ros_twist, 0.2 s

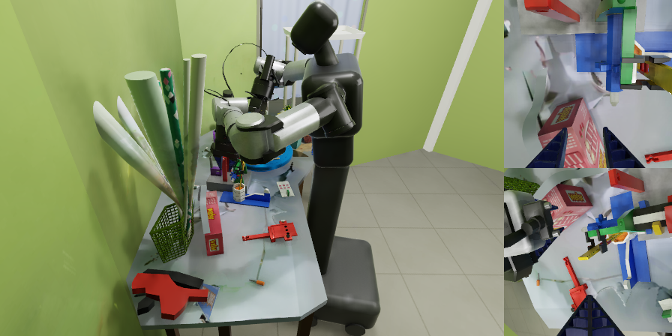R 284 47 292, 23 52 -82, -15 -82 -56, 0. L 365 163 194, 12 -12 -99, -99 -2 -11, 33. Camera 58 1124 886, 17 -81 -57, -98 -20 0

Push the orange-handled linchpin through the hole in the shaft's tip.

right_twist: {linear: {x: -0.003, y: 0.006, z: -0.013}, angular: {x: 0.01, y: -0.07, z: 0.08}}
right_gripper: {position: 0.000}
left_twist: {linear: {x: 0.000, y: 0.000, z: 0.000}, angular: {x: 0.00, y: 0.00, z: 0.00}}
left_gripper: {position: 0.034}
